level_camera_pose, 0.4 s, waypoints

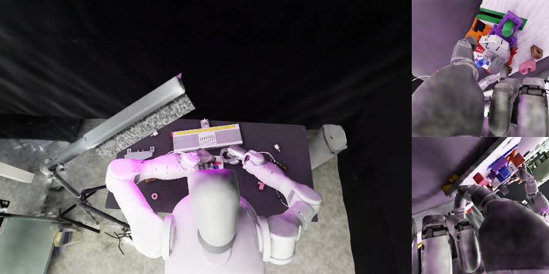R 85 1273 422, -66 74 -12, 20 1 -98, 0, tips -36 -93 190, -39 -97 191, -26 -79 97, -5 -80 91, 14 -85 82. L 3 1248 365, 12 97 -19, 36 13 92, 64, tips -50 66 196, -50 143 196, -22 83 95, -3 85 90, 15 90 78. Camera 1301, -1 91 40, 100 1 0
R521818356434574488520501402000t500500500i500500500m500500500r500500500l500500500 L501812341512597481536513592064t500500500i500500500m500500500r500500500l500500500

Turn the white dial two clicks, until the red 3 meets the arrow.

R522819355435575487520500402000 L500805343512597481536513592067
